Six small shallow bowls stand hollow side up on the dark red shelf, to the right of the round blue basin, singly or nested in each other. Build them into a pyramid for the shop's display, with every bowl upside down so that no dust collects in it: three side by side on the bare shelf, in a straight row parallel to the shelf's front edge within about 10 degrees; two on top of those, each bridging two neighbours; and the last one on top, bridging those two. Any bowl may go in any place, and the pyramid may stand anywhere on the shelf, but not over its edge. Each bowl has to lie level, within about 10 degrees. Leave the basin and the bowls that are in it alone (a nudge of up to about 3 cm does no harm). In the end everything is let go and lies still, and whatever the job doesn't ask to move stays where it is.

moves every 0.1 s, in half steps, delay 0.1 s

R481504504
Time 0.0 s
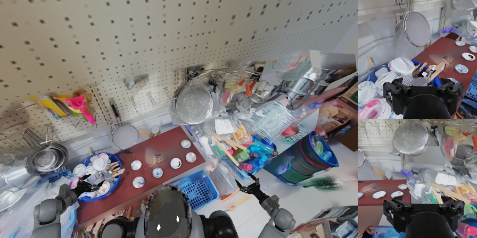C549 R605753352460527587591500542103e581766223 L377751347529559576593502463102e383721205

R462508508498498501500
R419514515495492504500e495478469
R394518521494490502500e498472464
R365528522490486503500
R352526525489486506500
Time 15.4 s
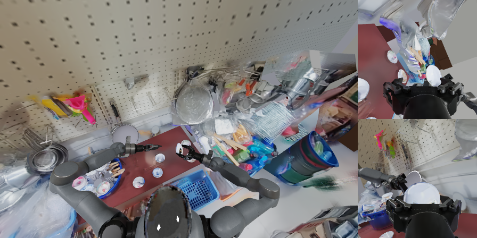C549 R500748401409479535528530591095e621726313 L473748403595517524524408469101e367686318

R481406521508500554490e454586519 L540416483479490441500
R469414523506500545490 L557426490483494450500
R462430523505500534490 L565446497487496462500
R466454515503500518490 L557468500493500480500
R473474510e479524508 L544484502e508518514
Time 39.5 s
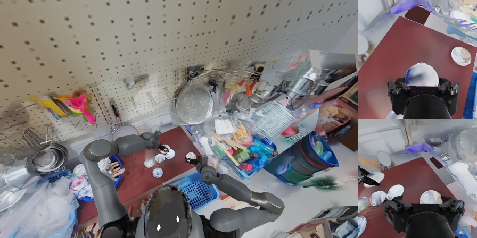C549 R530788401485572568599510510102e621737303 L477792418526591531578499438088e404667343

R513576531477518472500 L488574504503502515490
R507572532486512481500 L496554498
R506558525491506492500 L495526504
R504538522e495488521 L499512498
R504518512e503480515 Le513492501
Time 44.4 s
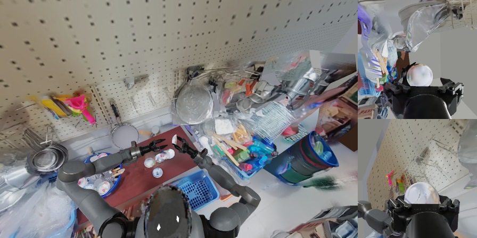C549 R492728407421449534518533593090e607754311 L488732402594484530489402482101e369691322

R491494502 L507496500e492516493
hold
hold
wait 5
L512498503
L525496507
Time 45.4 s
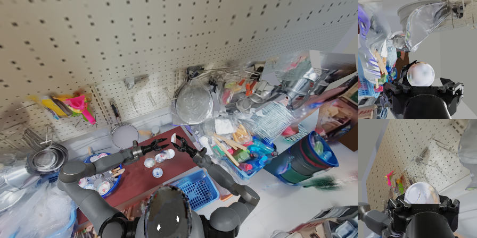C549 R491728407421449533518533593090e606754312 L488732402594484531489402482101e370693324

L543494511
L552492514e515520521
L547492513e513524518
L535490514
L524494512
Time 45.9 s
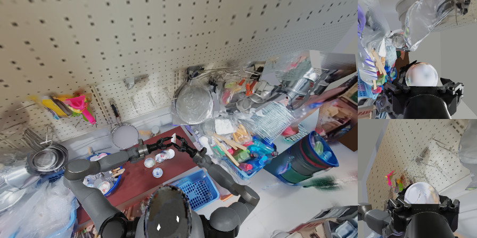C549 R491728407421449533518533593090e606754312 L499730405594484530489402482101e373695327

L518498507
L506500505e500514500
L502500503e496514498
L498498504500500500473
L500500503500500500473
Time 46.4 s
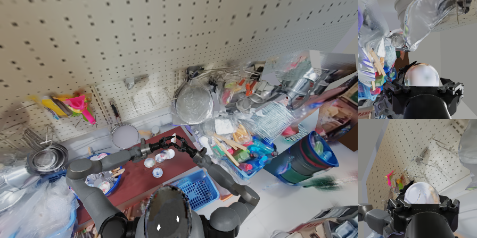C549 R491728407421449533518533593090e606754312 L501730406594484530489402483095e374697329

L498500504500500500480
L500498503501500502485
L500498503501500502485
L500500503500500500485
hold
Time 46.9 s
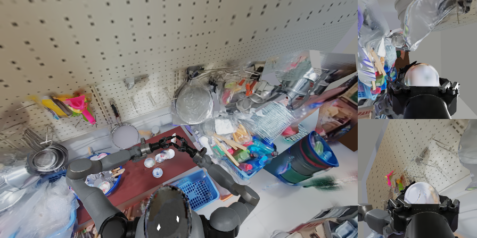C549 R491728407421449534518533593090e606754312 L501730406594484530489402483090e374697329

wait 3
R502502499501500502514
R503502498501500502514
R512512493500500500512 L483504497
R523520491 L472508489
R525544477498502487500 L447526485505502514490
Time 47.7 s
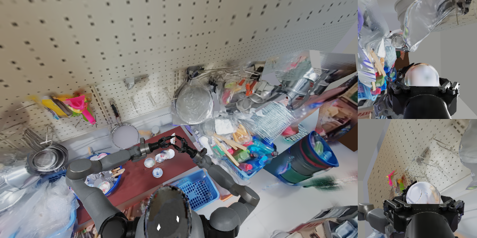C549 R493730405421448533517533593103e609752309 L498730406594484530489402482090e372696326

R522564462494504475500 L433540480510504527490e462490451
R502584446489506458500 L421556491516506545490e462480448
R484594435486506448500 L423568497520508555490
R472584431486504443500e552448452 L429568505523506558490
R467578435485504442500e537456463 L436574505522506561490
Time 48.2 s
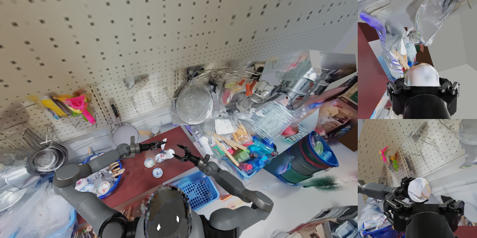C549 R491754392409491541537531588103e620742301 L478749404594525525532412465090e366690317

R463566443486504441500 L448572504522508561490
R461566444486504441500 L452570503522510561490e509450498
R456564448487504442500 L458576501521510562490e518446507
R455566449487504442500 L461576501521510562490
R447566452488502444500 L464582499521510562490
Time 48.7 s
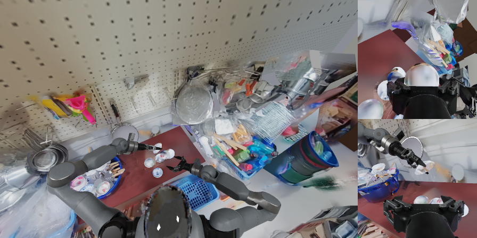C549 R484775380423546544556517581103e618737308 L464769407569567529570451447090e369679318

R442570455488502444500 L466588498521510562490
R438578463488502447500 L474596495520512557490e546458543
R434584471488502449500e394436677 L476604495519512556490e559464556
R452586493493500460500e405446634 L480604493512508541490
R462576508499498476500 L490596490505506524490
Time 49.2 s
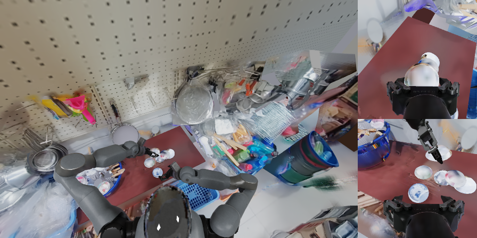C549 R470795373449577539562501579103e602737331 L457793408536585538578494438090e377674326

R478560514499502488500 L490576490500502510490
R484542512e473486527 L498548494
R496522511e490478520 L499522498
R502508509 L499510496
R501500504
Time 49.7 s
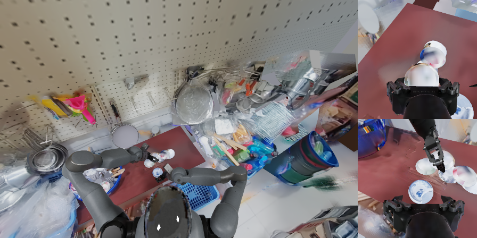C549 R467802374452579538562500579103e594735339 L456801408535586538578496437090e380677331

hold
R501500504
hold
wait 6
R494508505 L500510500
R486518508 L500520503
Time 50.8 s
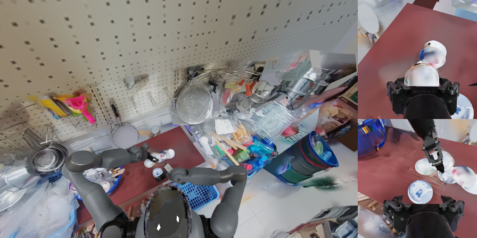C549 R467803375452579539562499578103e592734340 L456802407535586538578496437090e381677331

R478530514e473482525 L500526503
R473538515e467474532 L498526504
R481532519 L500520503
R485528513 L498514501
R490518510e480476520 L500508503
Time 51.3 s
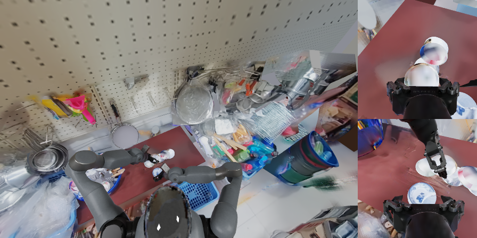C549 R462810378452579539562499578103e587732345 L456807407535586538578496437090e381680333

R494514505e482464523 L500506503
R498506507502498499490 L500506503
R498506504502500499490 L500506503
R498502501500500500464 L500502503500500500514
R497498500500500500470e491468514 L498496504500500500512
